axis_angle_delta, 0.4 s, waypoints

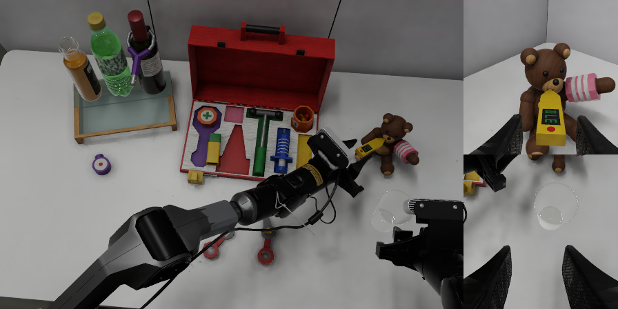R 232 -288 225, 58 4 -81, 7 -100 0, 37. L 430 -237 110, 61 -74 -27, -77 -64 3, 38. Camera 4 -22 954, 42 4 -91, 10 -99 0

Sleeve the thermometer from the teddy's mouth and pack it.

right position: 0.0 0.0 0.0; rotation: -0.78 -0.02 0.63 0.1; gripper: 3.8
left position: 0.9 -1.3 -0.9; rotation: 0.92 0.21 -0.33 1.4; gripper: 3.9
